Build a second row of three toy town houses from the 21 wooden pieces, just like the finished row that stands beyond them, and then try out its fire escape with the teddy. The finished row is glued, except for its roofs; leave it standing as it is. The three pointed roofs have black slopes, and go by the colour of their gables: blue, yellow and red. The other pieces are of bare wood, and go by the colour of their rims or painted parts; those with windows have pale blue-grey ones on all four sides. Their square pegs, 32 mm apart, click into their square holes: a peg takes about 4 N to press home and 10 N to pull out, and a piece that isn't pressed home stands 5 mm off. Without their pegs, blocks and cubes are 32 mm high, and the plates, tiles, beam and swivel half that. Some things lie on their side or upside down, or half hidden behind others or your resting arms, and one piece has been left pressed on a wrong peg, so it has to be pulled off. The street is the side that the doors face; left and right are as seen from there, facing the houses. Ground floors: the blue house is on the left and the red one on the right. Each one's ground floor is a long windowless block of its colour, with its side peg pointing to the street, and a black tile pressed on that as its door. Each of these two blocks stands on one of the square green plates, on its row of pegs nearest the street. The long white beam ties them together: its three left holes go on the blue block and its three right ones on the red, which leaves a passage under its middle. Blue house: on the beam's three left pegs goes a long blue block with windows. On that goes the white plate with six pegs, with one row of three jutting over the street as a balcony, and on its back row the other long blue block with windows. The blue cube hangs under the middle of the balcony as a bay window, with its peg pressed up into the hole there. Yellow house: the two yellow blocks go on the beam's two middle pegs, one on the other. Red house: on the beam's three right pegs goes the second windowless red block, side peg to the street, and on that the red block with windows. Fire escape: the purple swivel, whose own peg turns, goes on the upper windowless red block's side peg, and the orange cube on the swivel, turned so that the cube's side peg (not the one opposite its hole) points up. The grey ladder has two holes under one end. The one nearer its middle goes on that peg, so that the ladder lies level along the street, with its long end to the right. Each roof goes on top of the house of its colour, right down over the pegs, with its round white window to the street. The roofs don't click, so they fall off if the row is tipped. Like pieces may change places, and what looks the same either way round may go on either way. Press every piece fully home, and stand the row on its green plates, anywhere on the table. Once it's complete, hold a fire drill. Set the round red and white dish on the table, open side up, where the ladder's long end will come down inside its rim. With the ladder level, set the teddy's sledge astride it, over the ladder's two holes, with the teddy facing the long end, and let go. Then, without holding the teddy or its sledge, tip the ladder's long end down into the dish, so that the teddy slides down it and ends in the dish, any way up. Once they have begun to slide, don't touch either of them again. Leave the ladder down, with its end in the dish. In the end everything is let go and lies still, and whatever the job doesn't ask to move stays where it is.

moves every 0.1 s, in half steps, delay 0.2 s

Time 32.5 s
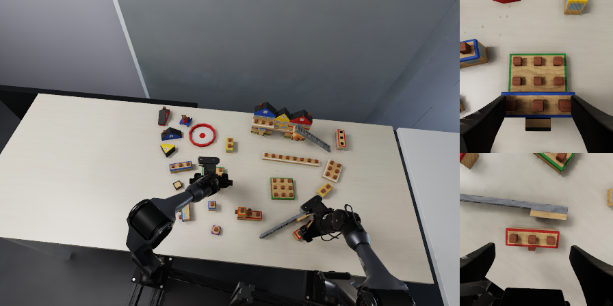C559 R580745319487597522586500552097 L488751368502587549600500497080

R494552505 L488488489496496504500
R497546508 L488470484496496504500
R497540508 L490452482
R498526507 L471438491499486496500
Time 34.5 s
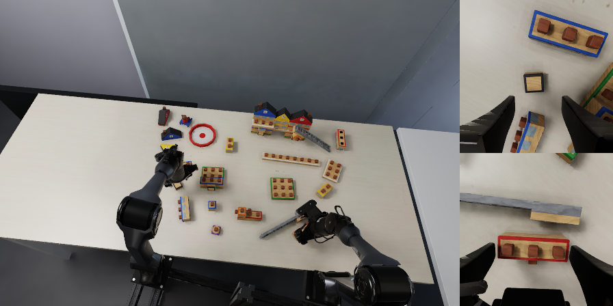C559 R579756319487597522586500551097 L454750365495600507589501546057

L499494508498496494500
L501496510498496494500
L501496510498496494500
L501496510499496496500
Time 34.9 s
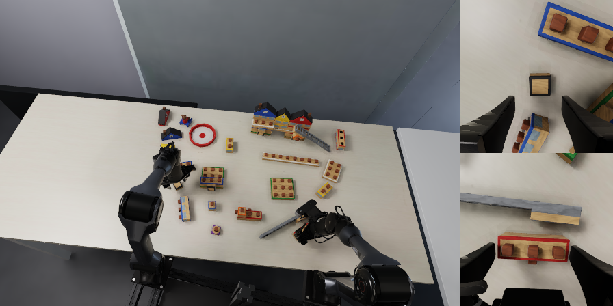C559 R579756319487597522586500551097 L452754364497600499587503549057

L501496510499498496500
L502490511
L503484513503498495500
L505478512506498495500
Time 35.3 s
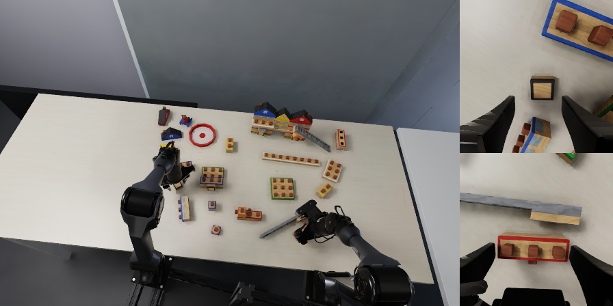C559 R579756319487597522586500551097 L451757364498600495586505550057

L505478512506498495500
L504478510507498496500
L504478510507498496500
L504480510506500498500
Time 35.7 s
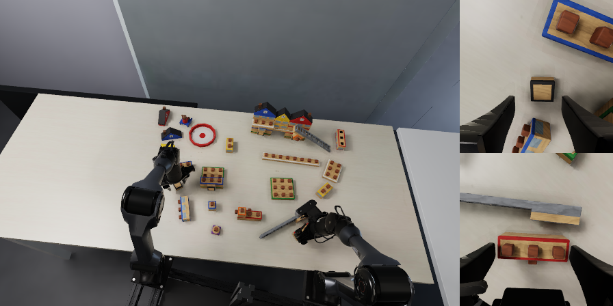C559 R579756319487597522586500551097 L451757364498600495586504550057

L504484507
L503490503
L501494501
hold
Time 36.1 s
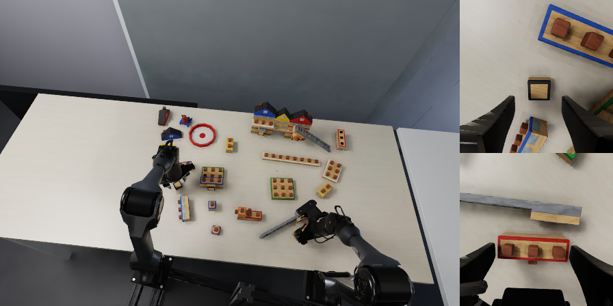C559 R579756319487597522586500551097 L452755366499600497586502551057

hold
hold
hold
R500500500500500500470 L500522500504500499500
R500500500500502500470 L500544500507500499500
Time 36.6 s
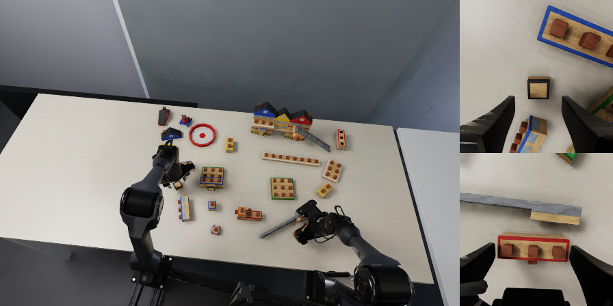C559 R579756319487597522586500551097 L452754366500600497586502551057

R500500500500500500482 L500558500506500500500
R500500500500500500490 L501560501
R507478502508508501490 L503544500
R513456502517514501490 L503528497
